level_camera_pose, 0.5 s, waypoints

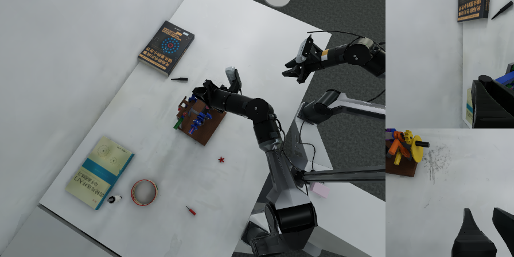R 363 674 416, -53 82 23, 40 1 92, 33. L 18 597 282, -73 49 48, 40 87 -28, 14. Camera 876, 0 97 26, 100 0 0
R591669354447582523540501592033 L504649321427549548540587472014

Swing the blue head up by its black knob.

L496649327428549549540587472000
